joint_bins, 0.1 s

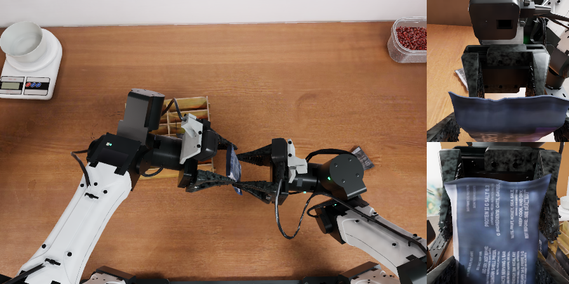R joints 21 77 19 66 -63 13, 220 -4 238, 10 99 6, 99 -9 -11, 49. L joints -17 77 59 -37 71 48, 225 12 263, -11 -96 -26, -99 8 11, 61. Camera 15 35 901, 37 1 -93, -1 -100 -2

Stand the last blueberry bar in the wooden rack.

128 128 128 128 128 128 128 128 128 128 128 128 128 125
